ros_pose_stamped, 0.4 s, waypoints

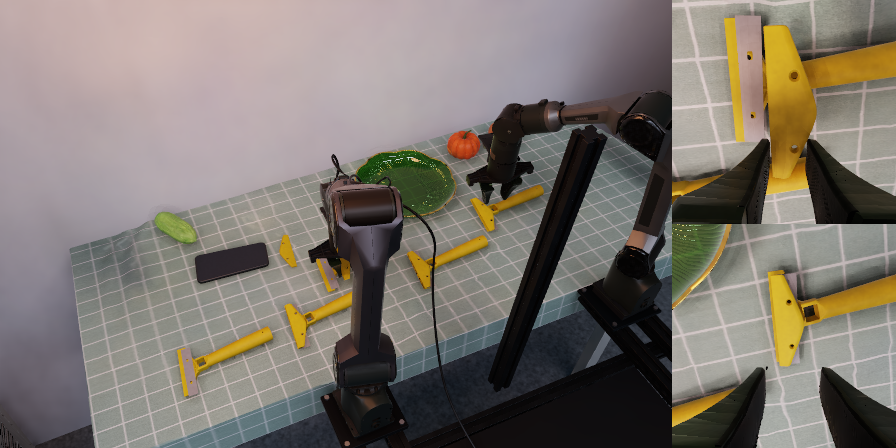R 298 -183 98, 8 -9 -99, -22 -97 8, 36. L 276 197 58, 3 -8 -100, -13 -99 8, 23. Camera -459 557 1016, 64 -29 -71, -42 -91 0
right_pose: {position: {x: 0.2979, y: -0.1830, z: 0.0985}, orientation: {x: 0.992, y: -0.107, z: 0.043, w: 0.043}}
right_gripper: {position: 0.0356}
left_pose: {position: {x: 0.2764, y: 0.1975, z: 0.0577}, orientation: {x: 0.997, y: -0.063, z: 0.016, w: 0.039}}
left_gripper: {position: 0.0233}

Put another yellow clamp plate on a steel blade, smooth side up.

right_pose: {position: {x: 0.2981, y: -0.1836, z: 0.0982}, orientation: {x: 0.993, y: -0.107, z: 0.039, w: 0.043}}
left_pose: {position: {x: 0.2806, y: 0.2065, z: 0.0537}, orientation: {x: 0.997, y: -0.070, z: 0.017, w: 0.039}}
left_gripper: {position: 0.0179}
